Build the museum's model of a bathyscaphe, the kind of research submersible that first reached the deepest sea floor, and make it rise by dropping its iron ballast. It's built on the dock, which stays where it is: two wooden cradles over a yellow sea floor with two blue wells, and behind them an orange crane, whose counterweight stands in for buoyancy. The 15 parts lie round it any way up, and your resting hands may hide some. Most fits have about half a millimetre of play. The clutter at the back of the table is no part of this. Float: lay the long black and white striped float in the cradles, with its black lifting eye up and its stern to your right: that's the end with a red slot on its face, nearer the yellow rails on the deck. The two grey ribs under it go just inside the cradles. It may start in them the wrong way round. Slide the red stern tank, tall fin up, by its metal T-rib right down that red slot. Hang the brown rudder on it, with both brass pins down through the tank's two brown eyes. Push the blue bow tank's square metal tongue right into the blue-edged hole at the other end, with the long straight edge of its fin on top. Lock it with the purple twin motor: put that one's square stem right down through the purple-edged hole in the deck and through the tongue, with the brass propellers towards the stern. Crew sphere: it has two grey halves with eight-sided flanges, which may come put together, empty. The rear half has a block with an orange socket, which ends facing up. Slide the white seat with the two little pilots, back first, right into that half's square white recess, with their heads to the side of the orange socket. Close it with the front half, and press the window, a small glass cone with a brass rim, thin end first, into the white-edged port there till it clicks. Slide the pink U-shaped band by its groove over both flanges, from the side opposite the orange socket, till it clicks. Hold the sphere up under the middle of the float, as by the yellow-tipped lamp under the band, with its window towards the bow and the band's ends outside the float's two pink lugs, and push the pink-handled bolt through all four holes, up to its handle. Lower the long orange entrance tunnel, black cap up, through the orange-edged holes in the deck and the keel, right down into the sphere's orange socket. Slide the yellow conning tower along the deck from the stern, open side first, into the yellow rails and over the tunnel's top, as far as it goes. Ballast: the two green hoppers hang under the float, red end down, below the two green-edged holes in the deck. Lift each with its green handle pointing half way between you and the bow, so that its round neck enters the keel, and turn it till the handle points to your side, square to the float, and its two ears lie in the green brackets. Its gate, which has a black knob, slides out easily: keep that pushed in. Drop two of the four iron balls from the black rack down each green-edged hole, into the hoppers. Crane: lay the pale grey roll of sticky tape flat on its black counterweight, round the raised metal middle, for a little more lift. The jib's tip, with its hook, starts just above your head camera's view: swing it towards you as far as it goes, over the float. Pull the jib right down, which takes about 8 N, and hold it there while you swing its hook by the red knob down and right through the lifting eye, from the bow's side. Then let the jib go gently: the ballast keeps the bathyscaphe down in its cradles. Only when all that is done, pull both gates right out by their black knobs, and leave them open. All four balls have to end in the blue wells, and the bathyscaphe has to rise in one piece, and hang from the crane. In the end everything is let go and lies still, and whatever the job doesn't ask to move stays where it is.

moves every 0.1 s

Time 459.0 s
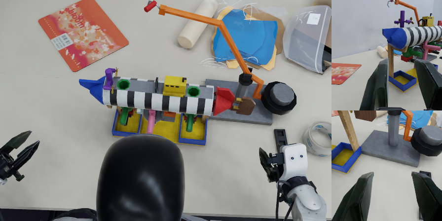C560 R563697336479535591598504521041e566684251 L434680333570480568570502428028e427689265

R527533496493508499500
R527534496493508498500
R524532497494507498500
R515523497496505499500
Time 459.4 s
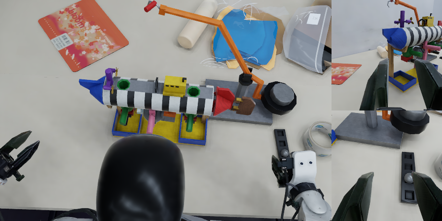C560 R573707335490542590599503510041e565686251 L434680333570480568570502428028e427689265

R512520497496504499500
R511518498496503499500
R511517499496503499500
R508515498496502499500
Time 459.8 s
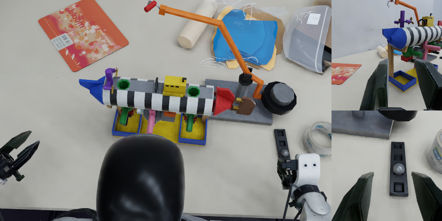C560 R579713335496546589600502504041e565687253 L434680333570480568570502428028e427689265

R506512498497501499500
R504510499498501499500
R503509499498500499500
R503508499498500499500
